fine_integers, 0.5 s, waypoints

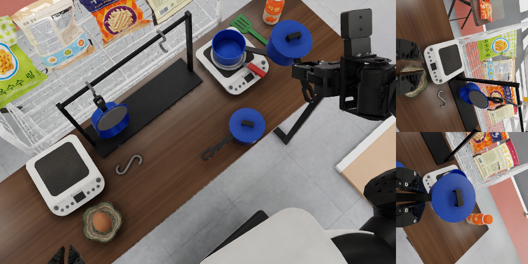R 330 -393 274, 61 -19 -77, -46 -88 -14, 14. L 366 241 207, 73 -37 -58, -45 -89 0, 13. Camera 174 47 1040, 24 -21 -95, -66 -75 0
32974,-39303,27425,28237,-7706,10623,1408,36581,24086,20748,25421,-6044,13196,1313

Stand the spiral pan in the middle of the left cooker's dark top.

30477,-35219,40913,33739,-1939,8432,0,36590,24086,20771,25426,-6026,13199,1346
